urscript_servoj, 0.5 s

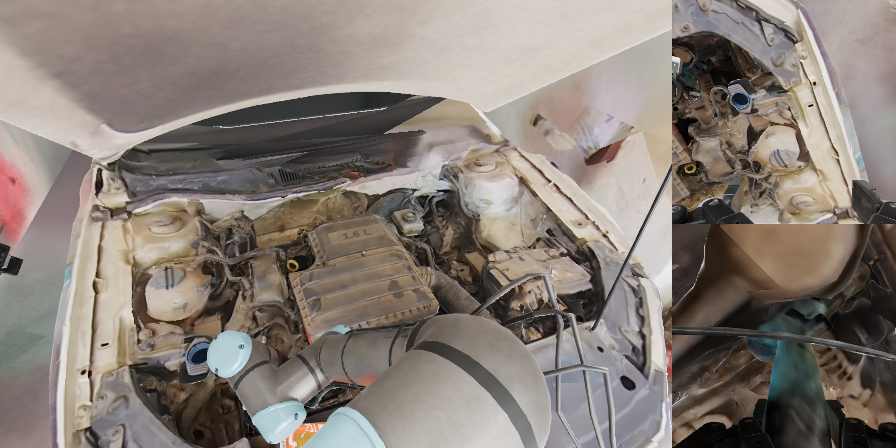R joints 131 -45 96 -148 -116 56, 494 72 -51, 37 -25 -89, 31 94 -14, 51. L joints 71 -127 111 -103 -83 -16, 372 435 434, 48 -3 -88, 2 100 -2, 88. Camera 44 -41 776, 78 2 -62, 2 -100 0
servoj([2.2937, -0.7934, 1.6817, -2.5815, -2.0175, 0.9826]) # right
rq_move(105) # right
servoj([1.2440, -2.2095, 1.9434, -1.7914, -1.4448, -0.2724]) # left
rq_move(0) # left

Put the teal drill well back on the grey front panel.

servoj([2.3246, -0.8450, 1.6845, -2.5257, -2.0219, 1.0146]) # right
rq_move(221) # right
